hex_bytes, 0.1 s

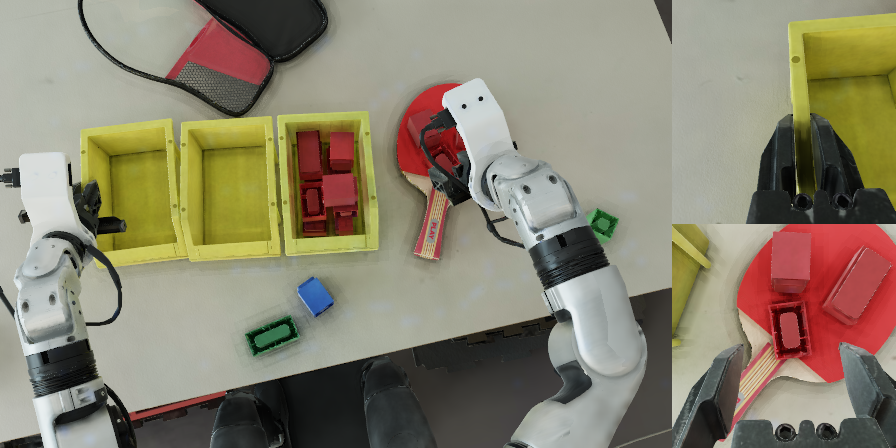R 152 754 285, -23 84 49, 90 0 44, 63. L -314 766 257, -8 60 80, 100 0 10, 11. Camera 838, 0 96 26, 100 0 0

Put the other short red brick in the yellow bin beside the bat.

8047F68027F87FF7FD3FB800800800800800800FFF
